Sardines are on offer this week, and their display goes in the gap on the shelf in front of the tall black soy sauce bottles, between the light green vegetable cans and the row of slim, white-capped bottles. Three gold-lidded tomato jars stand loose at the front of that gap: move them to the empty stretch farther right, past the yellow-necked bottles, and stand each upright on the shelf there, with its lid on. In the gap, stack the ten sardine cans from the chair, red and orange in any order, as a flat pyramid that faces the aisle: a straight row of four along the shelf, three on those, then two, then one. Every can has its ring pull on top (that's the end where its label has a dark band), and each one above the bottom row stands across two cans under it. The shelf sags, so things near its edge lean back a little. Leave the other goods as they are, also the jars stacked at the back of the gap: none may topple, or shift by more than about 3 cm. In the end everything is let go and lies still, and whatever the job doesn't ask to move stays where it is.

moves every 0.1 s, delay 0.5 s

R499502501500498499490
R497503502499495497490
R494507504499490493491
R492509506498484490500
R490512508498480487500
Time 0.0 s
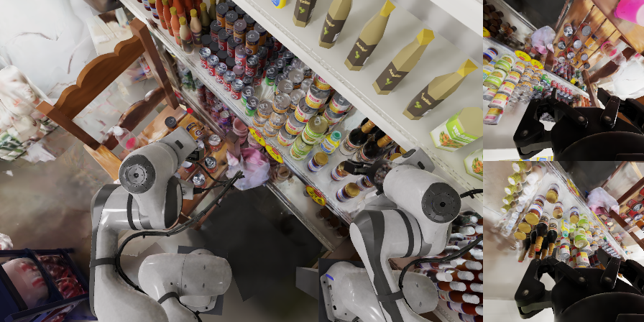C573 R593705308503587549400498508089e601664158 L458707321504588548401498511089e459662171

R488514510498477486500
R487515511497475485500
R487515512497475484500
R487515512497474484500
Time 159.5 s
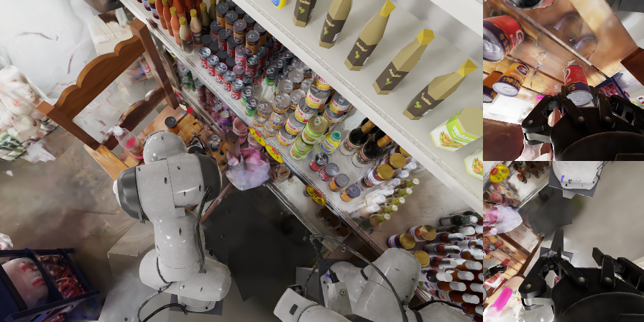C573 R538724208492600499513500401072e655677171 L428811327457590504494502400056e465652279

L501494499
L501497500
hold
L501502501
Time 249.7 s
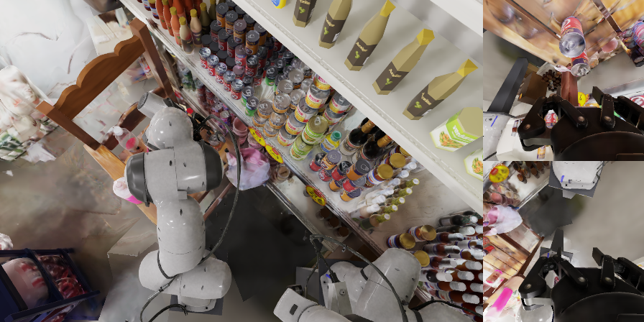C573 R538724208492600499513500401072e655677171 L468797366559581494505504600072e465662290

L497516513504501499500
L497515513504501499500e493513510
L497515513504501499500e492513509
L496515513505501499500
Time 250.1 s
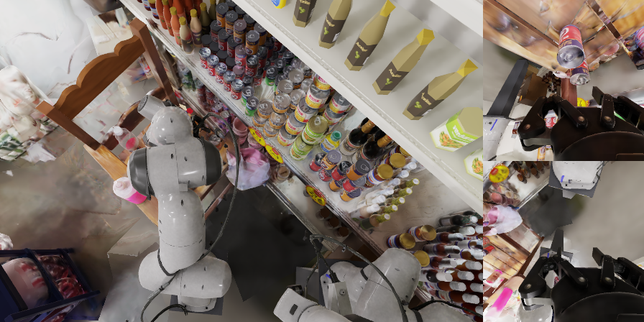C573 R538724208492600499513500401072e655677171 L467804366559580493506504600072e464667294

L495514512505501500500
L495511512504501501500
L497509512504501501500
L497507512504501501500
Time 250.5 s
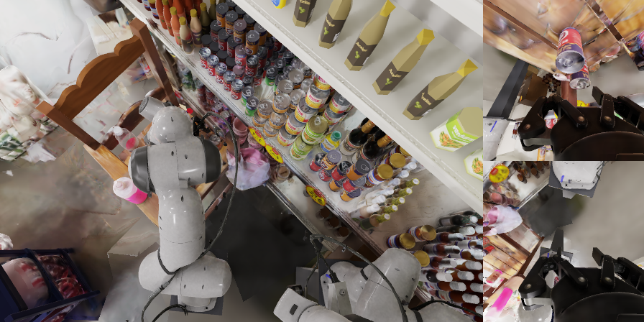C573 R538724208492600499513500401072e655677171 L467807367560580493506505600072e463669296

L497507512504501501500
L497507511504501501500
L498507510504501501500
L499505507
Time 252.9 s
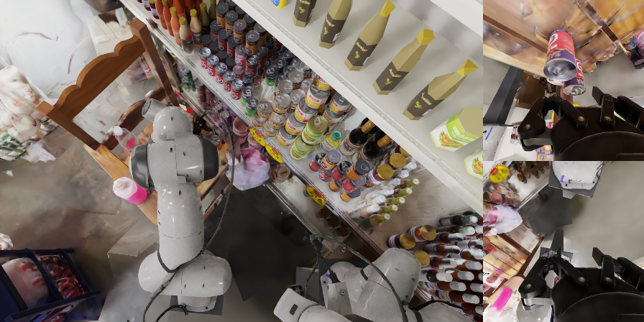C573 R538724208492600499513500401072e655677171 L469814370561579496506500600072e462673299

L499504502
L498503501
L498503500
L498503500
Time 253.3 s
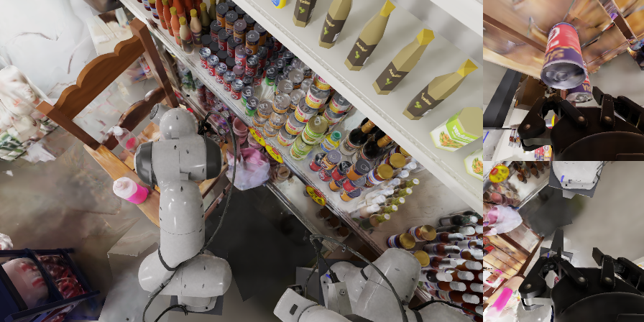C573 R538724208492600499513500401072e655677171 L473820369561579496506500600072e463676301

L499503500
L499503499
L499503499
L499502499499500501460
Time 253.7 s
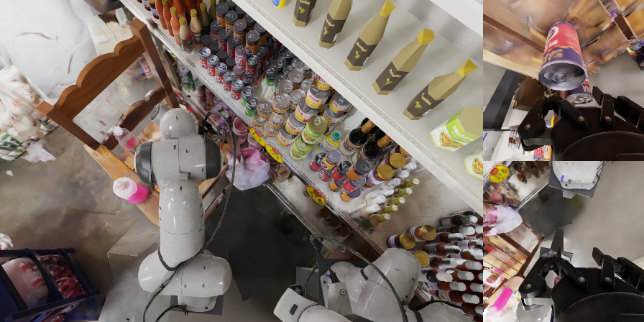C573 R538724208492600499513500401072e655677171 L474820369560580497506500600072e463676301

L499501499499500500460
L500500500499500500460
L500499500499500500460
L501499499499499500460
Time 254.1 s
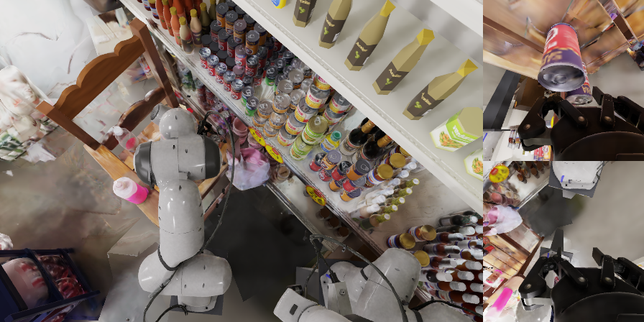C573 R538724208492600499513500401072e655677171 L474821369560580496506500600072e463677301

L501499499499499500460
L501499499499499500460
hold
hold
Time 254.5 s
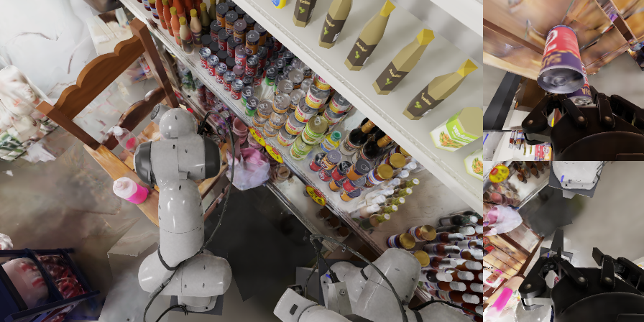C573 R538724208492600499513500401072e655677171 L473821369560580496507500600056e463677301

hold
hold
L501492499
L501484499
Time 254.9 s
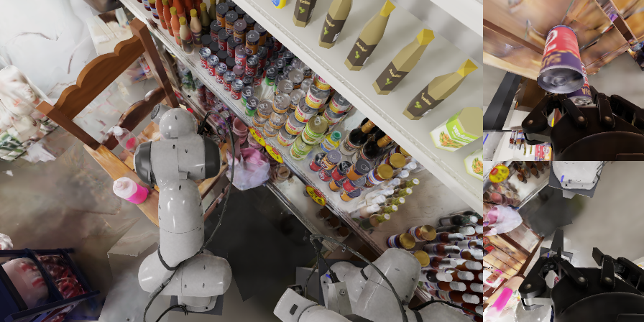C573 R538724208492600499513500401072e655677171 L473821369560580496507500600056e463677301

L501468499
L501452499
L501434498
L501423495
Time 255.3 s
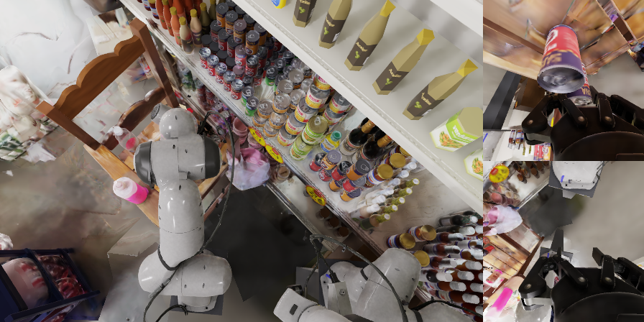C573 R538724208492600499513500401072e655677171 L473821370560580496506501600056e463677301

L501417492
L502417489
L503418488
L503420487e496456454
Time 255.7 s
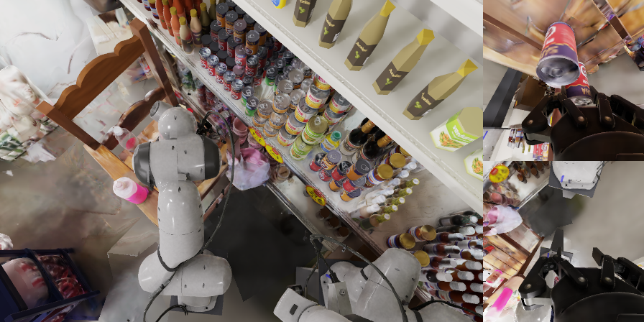C573 R538724208492600499513500401072e655677171 L473816371560580495506501600056e463674299

L503428487e496463457
L503434488
L503454489
L502472489
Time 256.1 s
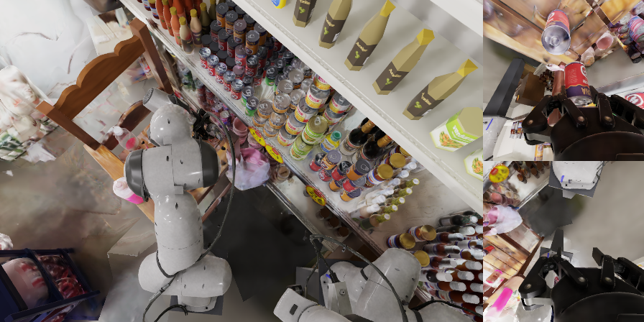C573 R538724208492600499513500401072e655677171 L473793372559580496506501600056e463662290

L502486490
L501493491
L501494492
L501492494
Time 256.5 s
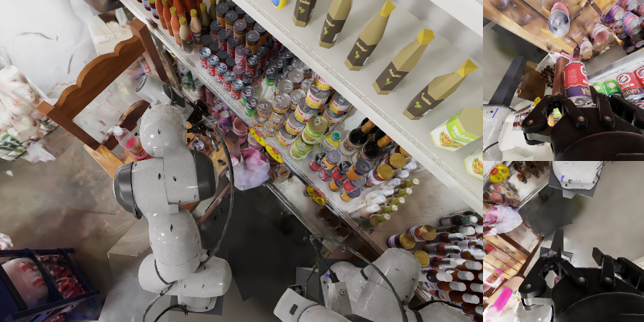C573 R538724208492600499513500401072e655677171 L473776372559581496506501600056e462654281

L501492495
L500492496
L500494497
L500497498
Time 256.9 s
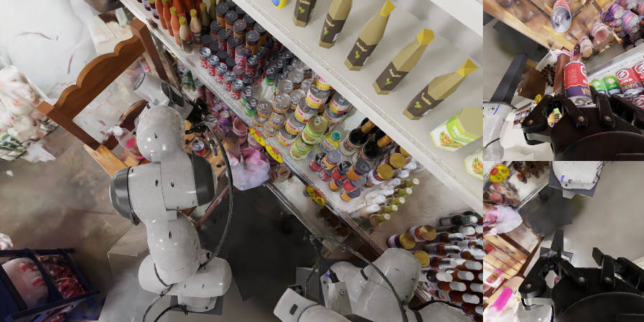C573 R538724208492600499513500401072e655677171 L473773371559581496506501600056e462652278

hold
L501502500
L500502501
L500502502
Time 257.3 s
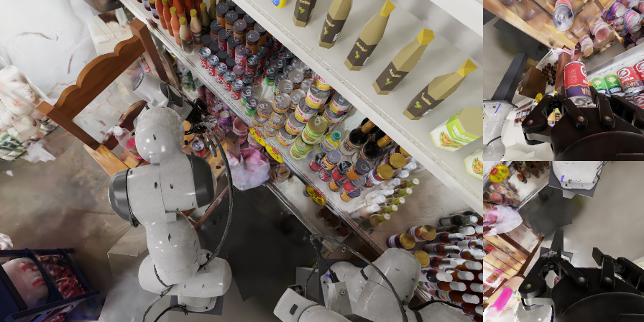C573 R538724208492600499513500401072e655677171 L473771370560580495506501600056e462651277

L500502502
L500502502
L500502502
L500502502
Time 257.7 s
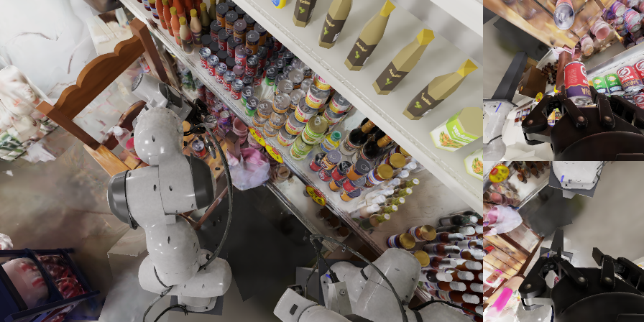C573 R538724208492600499513500401072e655677171 L473770369560580496506501600056e462650276

L500502502
L510494497
L520487492500501500490
L535474484499502501490
L546463477499502501490
L554454470498502502490
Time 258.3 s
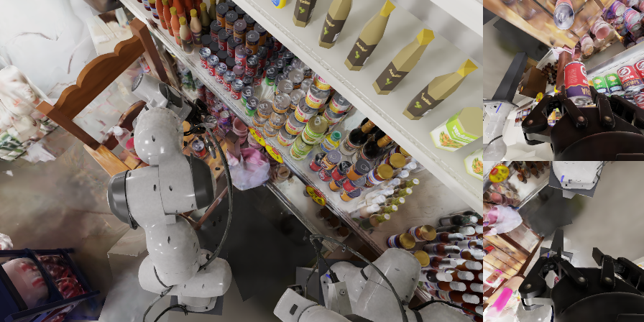C573 R538724208492600499513500401072e655677171 L473770369560580495507501600056e462650276

L557450466498501502490
L557449464498501502490
L555450463498501502490
L555452463498501502490
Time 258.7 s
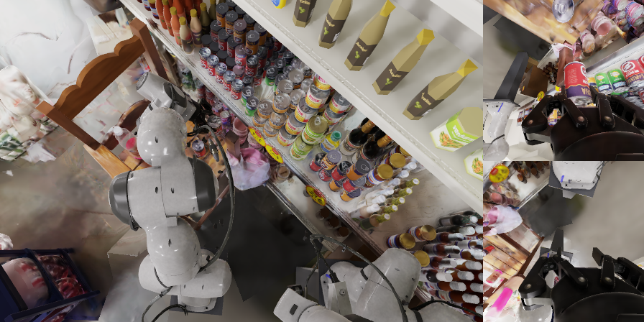C573 R538724208492600499513500401072e655677171 L479768368560580494510500600056e463649274

L555454464498500503490
L550462467498500503490
L544469471498500502490
L540475475
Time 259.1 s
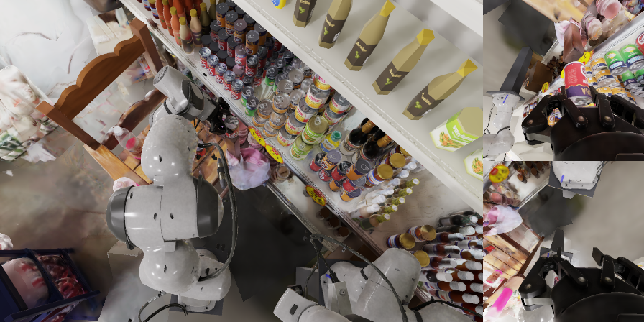C573 R538724208492600499513500401072e655677171 L499753359559580489515502599056e466642261

L526484482498498502490
L527487484498498502490
L531489485499498502490
L538488483499499503490
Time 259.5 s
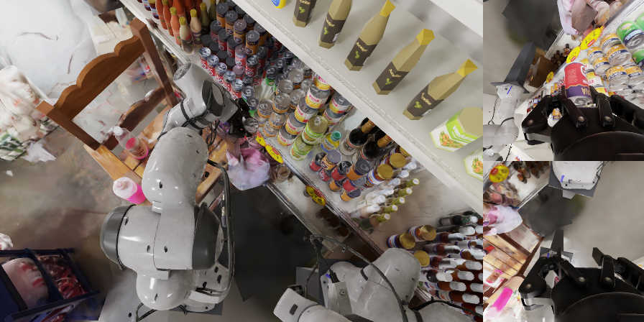C573 R538724208492600499513500401072e655677171 L514742351558581487519503598056e467639251

L531490487499498502490
L534491488500498502490
L535493489500497502490
L541494488500497502490
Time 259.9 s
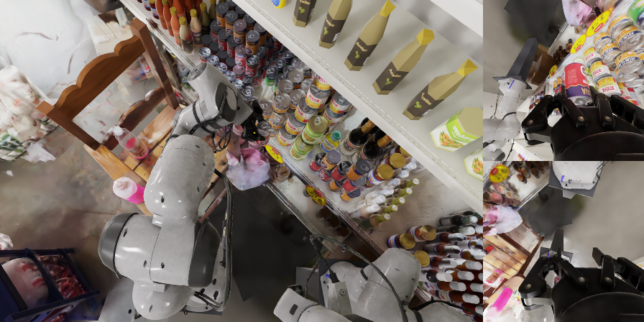C573 R538724208492600499513500401072e655677171 L525737346557580485521504598056e467638247

L534495491500497501490
L537496492500497501490
L539497493500496500490
L545498492500496500490
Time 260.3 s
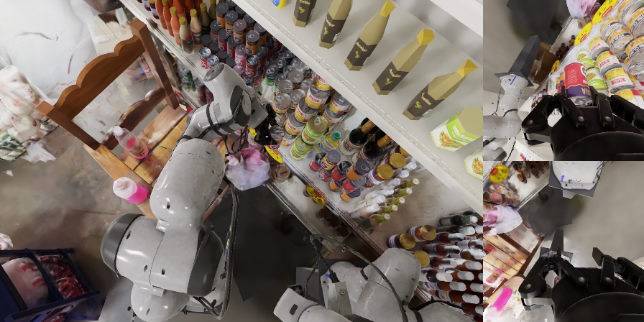C573 R538724208492600499513500401072e655677171 L536734341556581482523505597056e468637245

L538499495499496500490
L541501495499496499490
L544502497499496499490
L551503497499496498490
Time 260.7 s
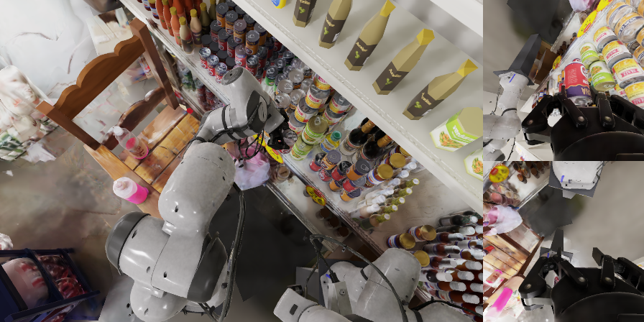C573 R538724208492600499513500401072e655677171 L545734337554582481525505597056e470637244

L543501499498496498490
L546502499498496498490
L547502499498496498490
L553502498498496498490
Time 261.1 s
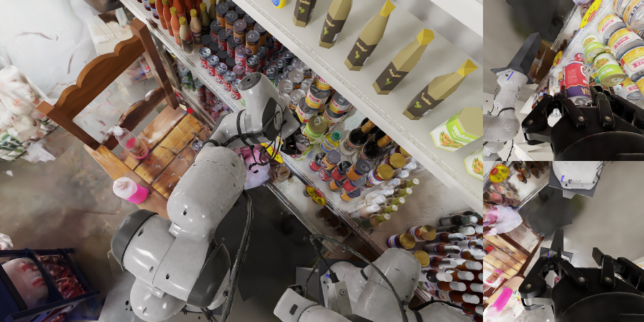C573 R538724208492600499513500401072e655677171 L555734333553583482526505597056e472638244

L544501499498496498490
L546503500498496498490
L548504502498496498490
L545504504498496498490
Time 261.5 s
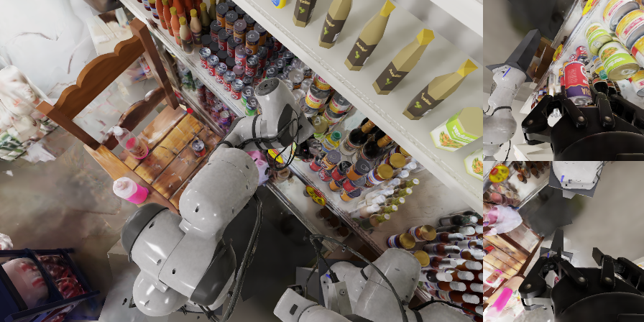C573 R538724208492600499513500401072e655677171 L566736329552583481527505596056e475638246

L548506505498496498490
L546508506498495498490
L541507507498495498490
L536509507498496499490
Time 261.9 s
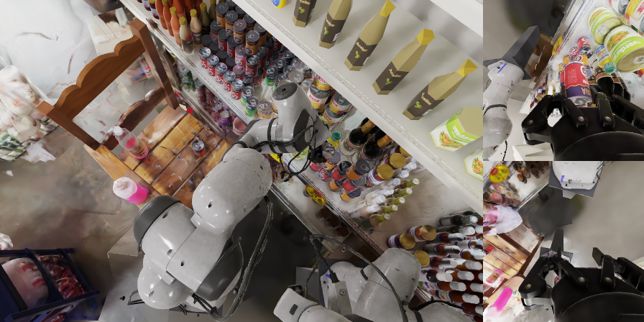C573 R538724208492600499513500401072e655677171 L578738326552583480527506596056e479640249

L531508507498496499490
L527508508499496499490
L523507507499495499490
L519504507499495499490
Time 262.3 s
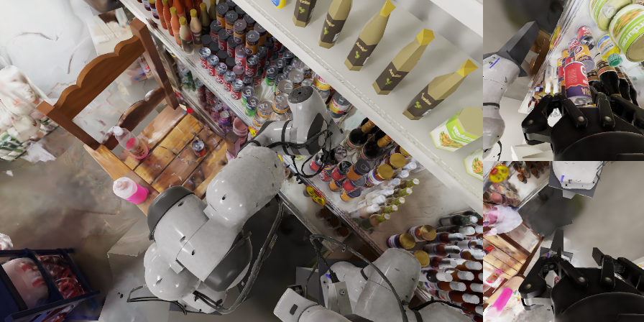C573 R538724208492600499513500401072e655677171 L588740326552583480528506596056e483642253

L515504506499496499490
L513504505499496499490
L512506505499496499490
L511507504499496499490
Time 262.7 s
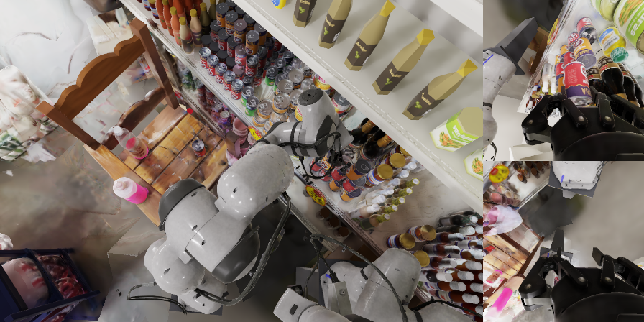C573 R538724208492600499513500401072e655677171 L595743326552583480527506596056e487644257

L511506504499496499490
L511503504499496499490
L510501504499496498490
L510499505499496498490
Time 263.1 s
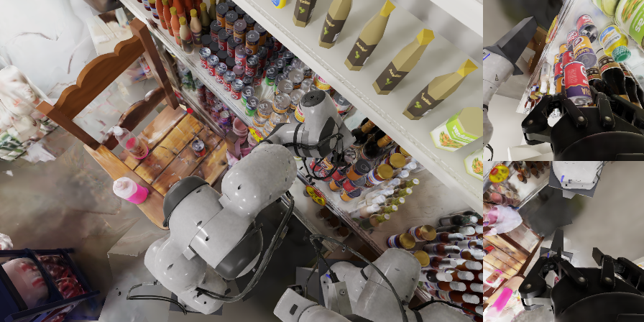C573 R538724208492600499513500401072e655677171 L596745326552583480527506596056e488645258

L509498505499496498490
L509498505499496498490
L509498504499496498490
L509498503499497498490
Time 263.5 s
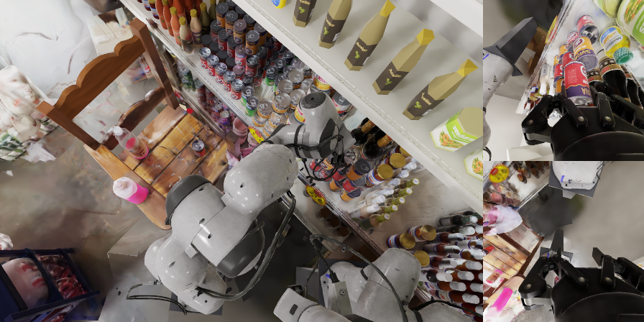C573 R538724208492600499513500401072e655677171 L597747326552583480527507596056e489645259

L507498502499497499490
L504499502
L501499502
hold
hold
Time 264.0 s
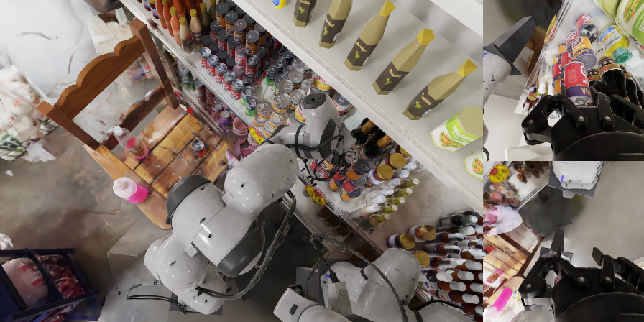C573 R538724208492600499513500401072e655677171 L598747326553583481525506597056e489646259

hold
hold
hold
hold
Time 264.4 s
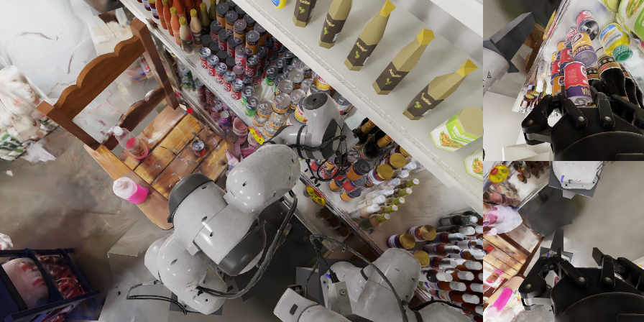C573 R538724208492600499513500401072e655677171 L599747327554582481523507597056e490646260

L499500499500501500517
L499500499500501500517
L499500499500501500517
L498500499500501500509
L498501499
